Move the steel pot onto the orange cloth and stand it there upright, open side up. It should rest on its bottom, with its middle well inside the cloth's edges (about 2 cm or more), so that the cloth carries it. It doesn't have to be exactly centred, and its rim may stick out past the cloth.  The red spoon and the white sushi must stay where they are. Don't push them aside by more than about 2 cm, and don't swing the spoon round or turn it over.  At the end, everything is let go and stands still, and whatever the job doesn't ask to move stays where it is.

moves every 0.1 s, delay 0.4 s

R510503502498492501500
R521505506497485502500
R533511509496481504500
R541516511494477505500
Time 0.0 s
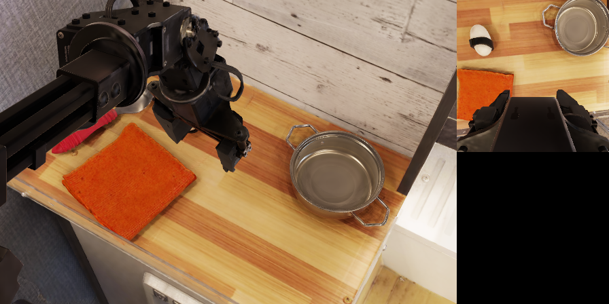C558 R495622330515598509420506560049

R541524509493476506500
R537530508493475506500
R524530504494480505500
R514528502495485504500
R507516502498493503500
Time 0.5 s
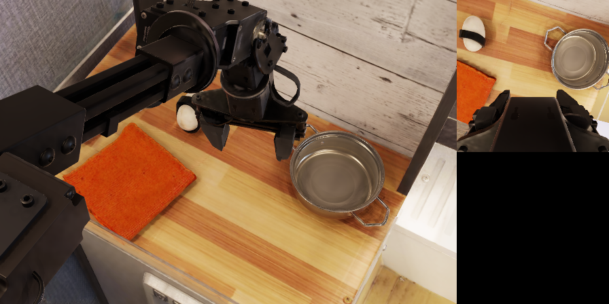C558 R507626333508599507403507521049

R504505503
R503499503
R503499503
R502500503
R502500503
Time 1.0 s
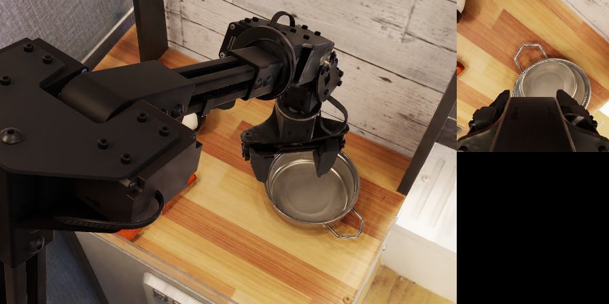C558 R515638333500600498400500490049

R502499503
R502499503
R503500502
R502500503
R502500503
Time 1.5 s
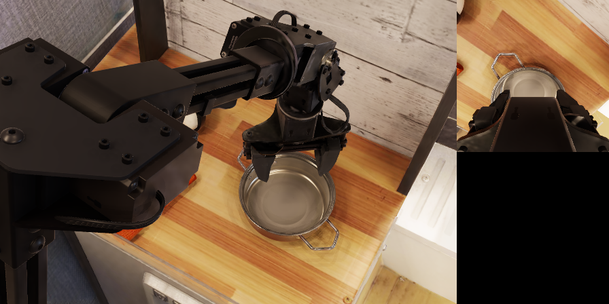C558 R516638333501600498400500490049

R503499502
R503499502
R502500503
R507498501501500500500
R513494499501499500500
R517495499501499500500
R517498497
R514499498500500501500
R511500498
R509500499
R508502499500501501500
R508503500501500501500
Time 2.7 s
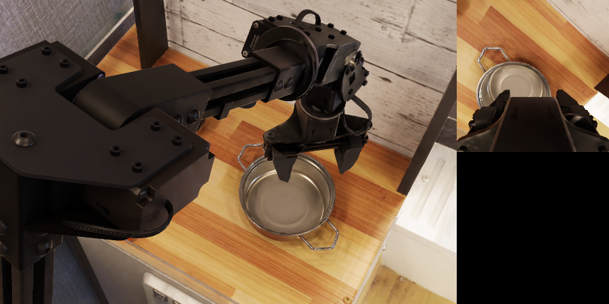C558 R521636332502600500401502486049

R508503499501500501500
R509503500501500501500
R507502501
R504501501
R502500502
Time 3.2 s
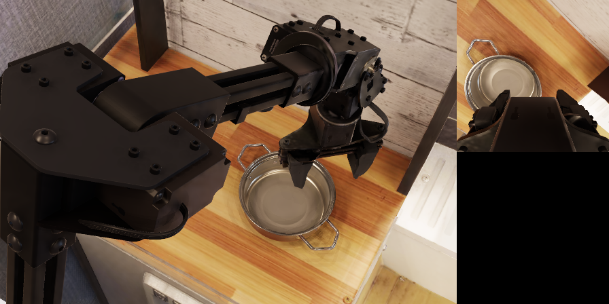C558 R524637331501600499401501483049

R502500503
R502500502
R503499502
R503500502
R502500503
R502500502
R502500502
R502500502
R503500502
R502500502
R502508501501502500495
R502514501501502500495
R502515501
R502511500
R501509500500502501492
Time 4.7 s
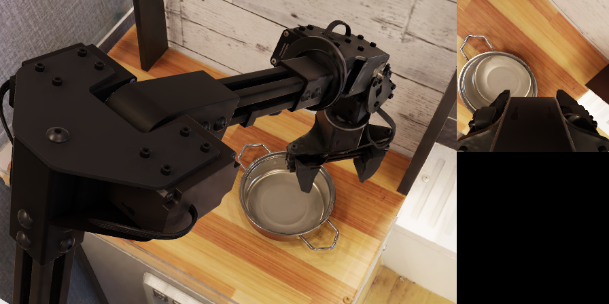C558 R526638331501600499402500482048

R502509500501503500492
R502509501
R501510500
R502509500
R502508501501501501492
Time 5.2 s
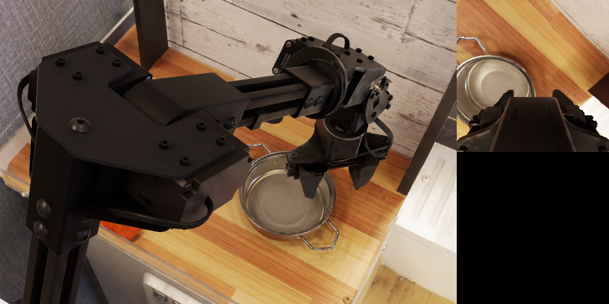C558 R526642331501600499402501482039

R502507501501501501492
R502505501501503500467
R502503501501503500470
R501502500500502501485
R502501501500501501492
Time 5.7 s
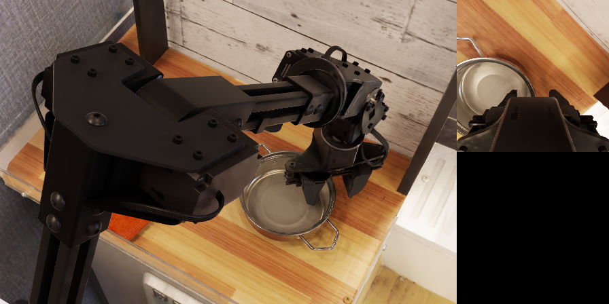C558 R526646331501600500402501482032

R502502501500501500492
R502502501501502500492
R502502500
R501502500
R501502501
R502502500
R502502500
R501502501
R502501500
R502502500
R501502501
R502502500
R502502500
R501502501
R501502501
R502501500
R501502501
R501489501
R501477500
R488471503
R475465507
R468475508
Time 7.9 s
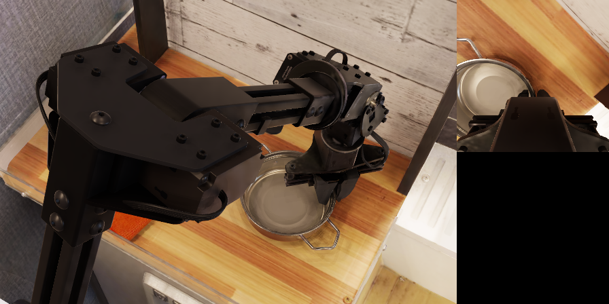C558 R526646331501600500402501482008

R462489510
R464495509
R466496510
R465495511
R467496510
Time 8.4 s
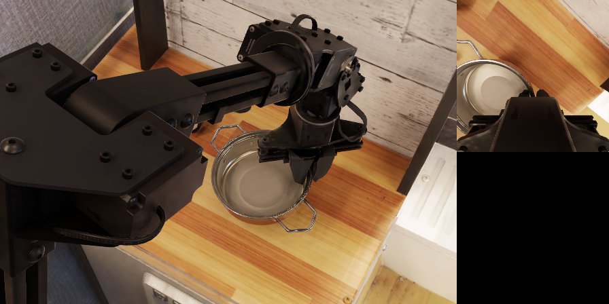C558 R517636331500600499401500485007

R469497510
R471498509
R475498509
R479498508
R486497507
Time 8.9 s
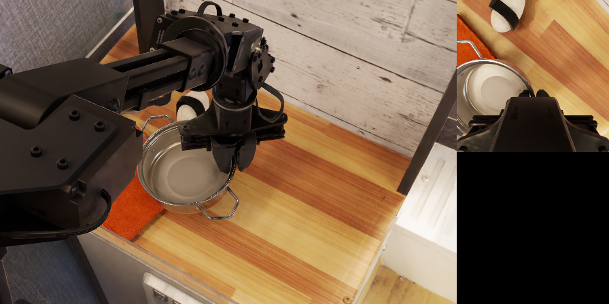C558 R499636334498600498401498485007

R490500505
R493502505
R494504505
R494504505
R494505504
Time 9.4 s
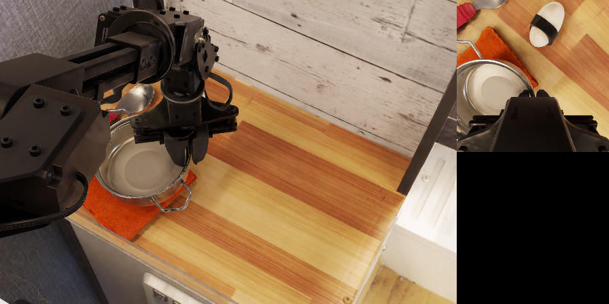C558 R489637337498600498401498484007

R495505504
R495504504
R496503503
R498502503
R500501502
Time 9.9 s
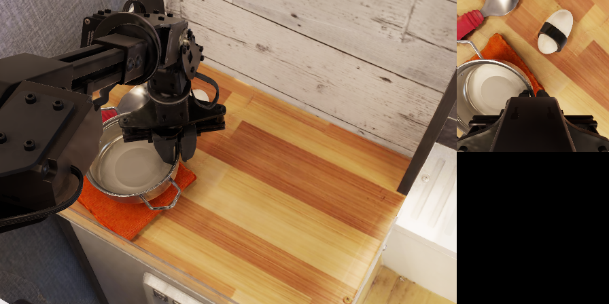C558 R486638338499600500401499484007

R500500502
R500501503
R500500503
R500500503
R500500503
R500500503
R500500503
R500500503
R500500504
R500500503
R500500502
R500500502
R500503503
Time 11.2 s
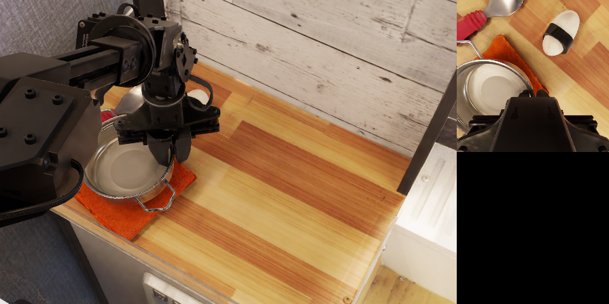C558 R485639338499600500401499484007

R500506502
R500508502
R500508501
R500508501
R500508501
R500505501
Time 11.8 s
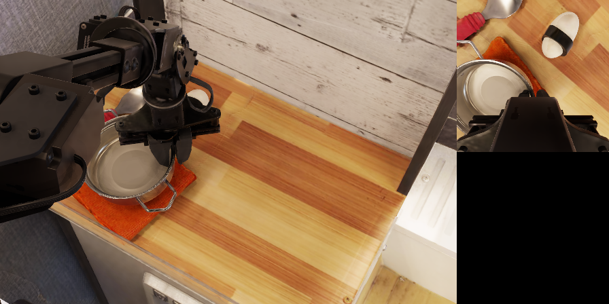C558 R485640338499600501401500485007

R500502501
R500502502
R500502502
R500502502
R500502501
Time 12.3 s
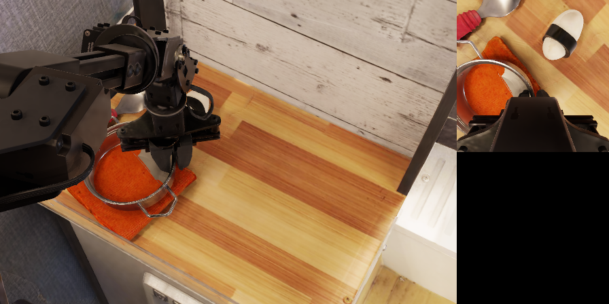C558 R485643338499600501401500484007

R500502502
R500502502
R500502501
R500502502
R500502501
R500502501
R500502502
R500502502
R500502501499500500516
R500502501499500500516
R500502502500501500511
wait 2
R500500502
hold
R500489501500500500508
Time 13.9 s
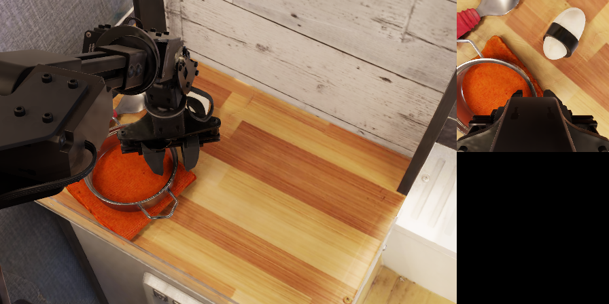C558 R485644338499600500401499485021

R500478501500500500508
R500466501500500500516
R501456504502500500513
R500461504503499499514
R500468503503500499508
R500481501
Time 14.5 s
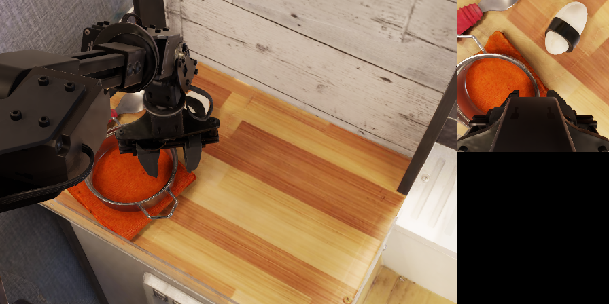C558 R485641337498600497401498485031

R501490501
R500496500
R500496500
R500496500
R500496499
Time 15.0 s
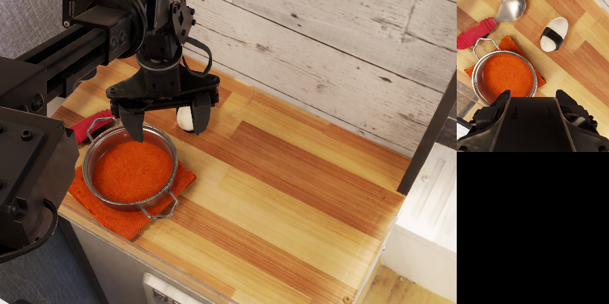C558 R485628338499600499401499485047

R500496500
R500496500
R500496500
R500496500
R500496500
R500496500
R500496500
R500496500
R500496500
R500496500
R500496500
R500496500
R500496500
R500497500
R500497500
R500497500
R500496500
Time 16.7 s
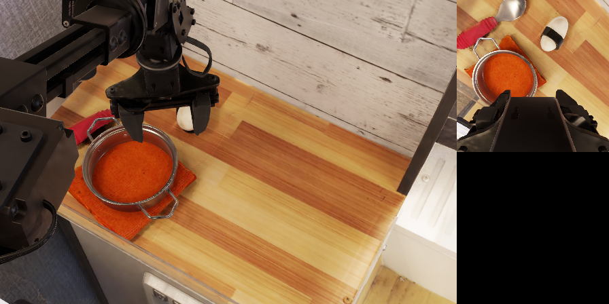C558 R485627338499600499401499485047

done
